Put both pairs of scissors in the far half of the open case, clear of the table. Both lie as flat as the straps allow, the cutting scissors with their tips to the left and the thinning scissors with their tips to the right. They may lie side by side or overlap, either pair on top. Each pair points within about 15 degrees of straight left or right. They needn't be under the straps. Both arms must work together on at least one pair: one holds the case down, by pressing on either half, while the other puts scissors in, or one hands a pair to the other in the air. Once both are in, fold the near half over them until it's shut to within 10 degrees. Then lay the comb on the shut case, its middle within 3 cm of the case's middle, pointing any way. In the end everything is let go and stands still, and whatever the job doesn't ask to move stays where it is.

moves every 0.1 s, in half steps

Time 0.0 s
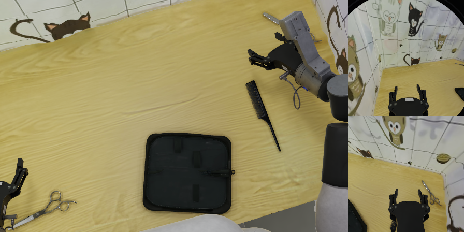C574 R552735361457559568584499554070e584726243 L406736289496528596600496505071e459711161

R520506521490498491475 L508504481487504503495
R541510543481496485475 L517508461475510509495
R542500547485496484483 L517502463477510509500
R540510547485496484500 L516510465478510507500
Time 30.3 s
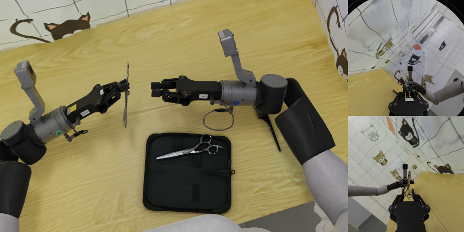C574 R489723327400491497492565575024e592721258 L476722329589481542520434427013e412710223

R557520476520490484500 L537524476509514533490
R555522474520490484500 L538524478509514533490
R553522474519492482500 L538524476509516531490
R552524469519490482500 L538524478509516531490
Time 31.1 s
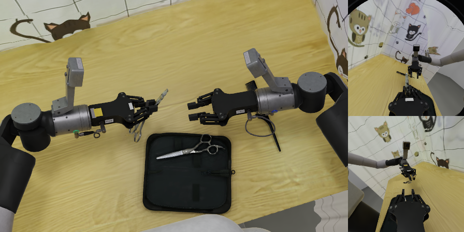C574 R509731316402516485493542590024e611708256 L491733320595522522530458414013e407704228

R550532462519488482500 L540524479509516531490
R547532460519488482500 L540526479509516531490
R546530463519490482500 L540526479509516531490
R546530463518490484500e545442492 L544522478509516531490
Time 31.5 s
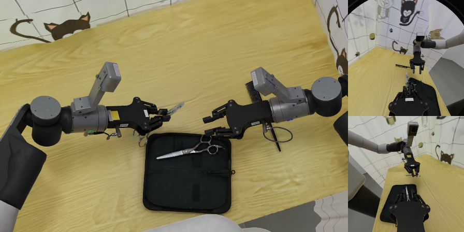C574 R518736310406530481490530595024e620699255 L497739316589543515529471409013e406701232

R546532463518490484500e544436496 L544524480509516533490
R545538459519490482500 L544524480511516531490
R541538458519490482500 L542526479511516531490
R538540460516488483500 L542528479509516531490
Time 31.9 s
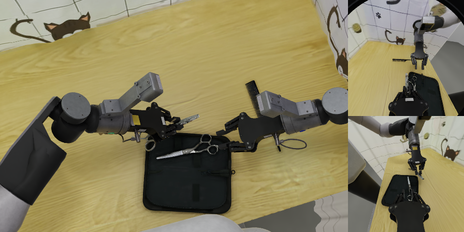C574 R526743303412543480486517598024e627688253 L504745313577562510525484405013e408699238

R536542459516488483500 L541528481509518531490
R522526474511494490500e516462500 L528516486504512517490
R516524477508494492500e512468503 L523514489505510515490
R518532477511494490500 L519524490505508522490
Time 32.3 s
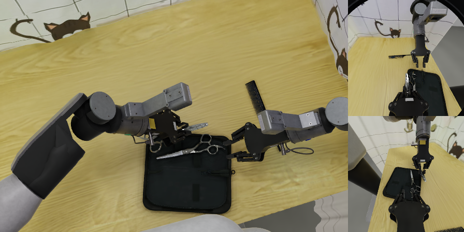C574 R531749298417552481483508598024e630682253 L509750311567574508520492402013e410697244

R516532475511494490500 L526520488506510520490
R510518484505496495500 L518510492504506511490
R503516488503496495500 L512512495502506509490
R502520492505496495500 L509516496502506509490
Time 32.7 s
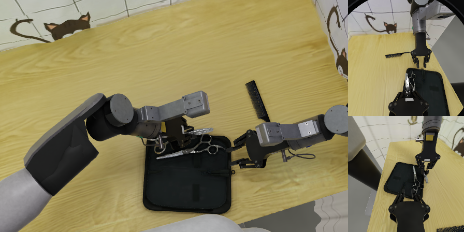C574 R532753296420557481480504598024e630680252 L511753309560579507515497401013e413697248

R498518491505496495500 L509516496502506511490
R497514493 L505514495502504509490
R497512493505498497500 L507510496503504507490
R499512496505498497500 L505512495503504507490
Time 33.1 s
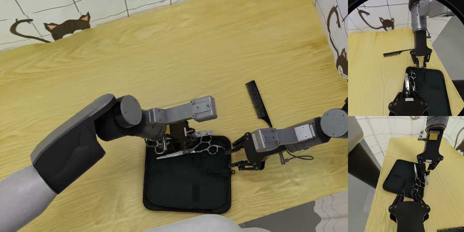C574 R532756295422560482478501598024e630680252 L512755309556583507513499401013e414696250

R500512492503496497500 L509510496503504507490
R499512494 L507510497501502506490
R499506498 L507506497
R499504498 L502504499
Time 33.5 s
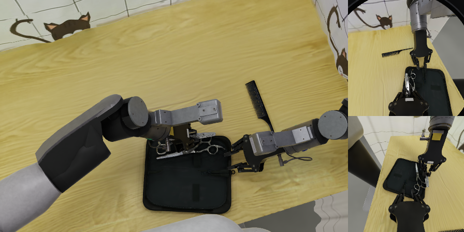C574 R532757294423561481477500597024e630681252 L513756308553584506512500401013e415696252

R500504498
hold
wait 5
L501506502500500502490
L503510503
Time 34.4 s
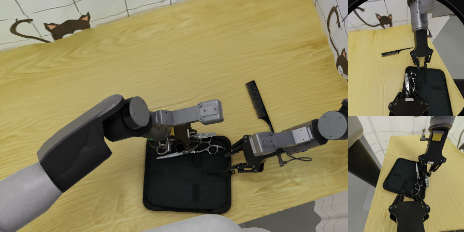C574 R532758294423561481477501597024e630681252 L513757309552585506512500401013e416696252

L503508503
L501510502500500502490
L503512503499502504490
L504508501
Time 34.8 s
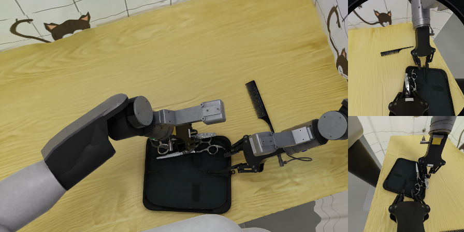C574 R532758294423561481477501597024e630681252 L513760309551586506511500401013e417696253

L502508500
L500512500
L500510500500500502490
L502510499
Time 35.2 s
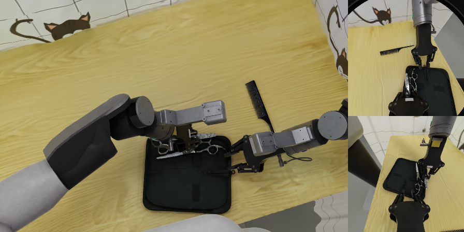C574 R532758294423561481477501597024e630681252 L513761309550586506511500401013e418696253

L502512500
L500510500
L500508498
L502506499
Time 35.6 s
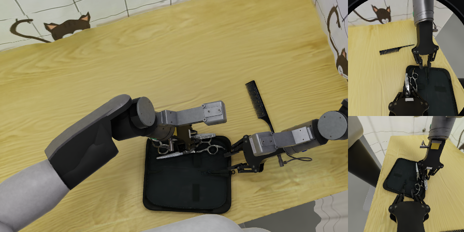C574 R532758294423561481477501597024e630681252 L513763309550587506511500401013e418697254

L502508499
L502508499
L500508498
L500508498
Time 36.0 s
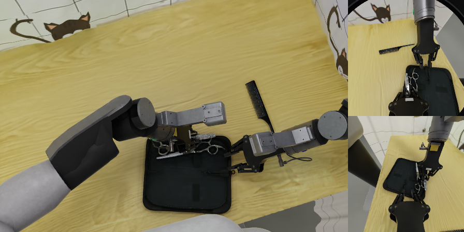C574 R532758294423561481477501597024e630681252 L513765309550587506511500401013e419697253

L500508498
L502508499
L500500500
L500500500
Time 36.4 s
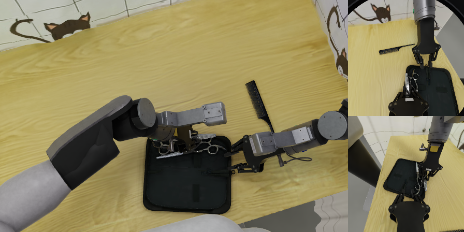C574 R532758294423561481477501597024e630681252 L514765310550586506511500401013e419698253

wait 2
L500500500500500500514
L500500500500500500509
L500500500500500500507
hold
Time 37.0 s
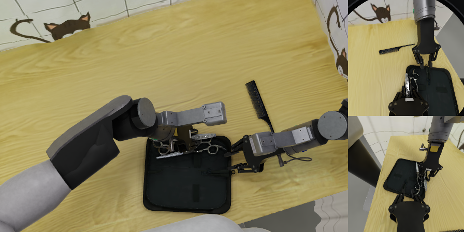C574 R532758294423561481477501597024e630681252 L514765310550586506511500401022e419697254

L500486500
L500474500
L500454500
L498444501
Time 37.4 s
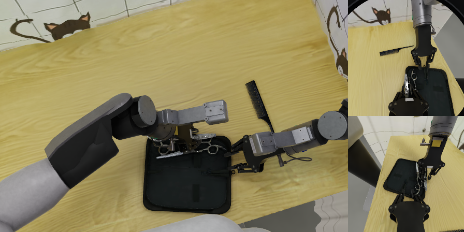C574 R532758294423561481477501597024e630681252 L514759309550587505511500401022e418696254

L499460504
L499484504
hold
hold
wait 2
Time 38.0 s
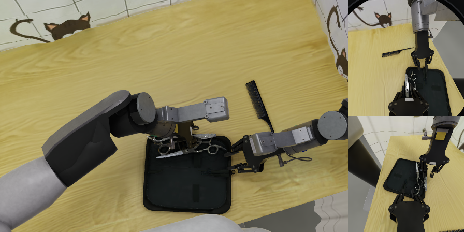C574 R532758294423561481477501597024e630681252 L514756309550587506511500401022e418695255

hold
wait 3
L502498499499498498500e500502498
L514494493498496491500e500512490
L526490486493492484500e501524480
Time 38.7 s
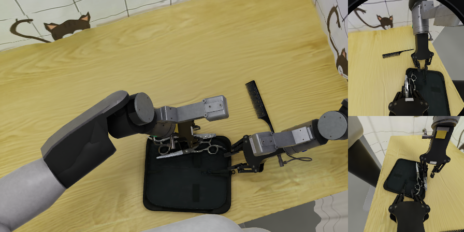C574 R532758294423561481477501597024e630681252 L516755309553584506513498401022e417696253

L537486476489488477500e503536468
L543480475486482470500e504544458
L544476471484476465500e505552444
L539470472481470460500e506556432
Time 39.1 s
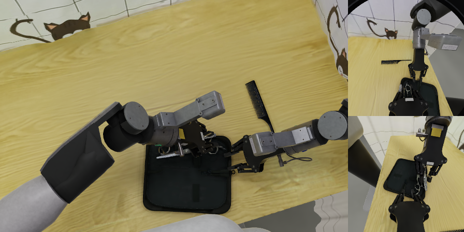C574 R532758294423561481477501597024e630681252 L524749304570571507525484404022e418705244

L528468476477466460500e508556422
L515468481473462459500e511556410
L499470485470458460500e513552400
L480480487467454464500e515544393
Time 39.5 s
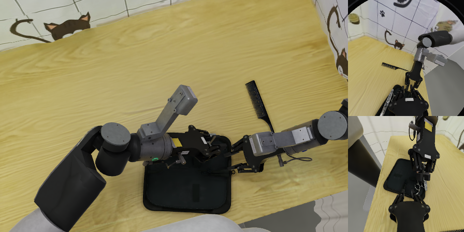C574 R532758294423561481477501597024e630681252 L526742302584551518542458420022e420715226

L462490487465452465500e515536384
L446502483462452469500e516526378
L433514480461452474500e519514377
L423526470459452480500e519502377
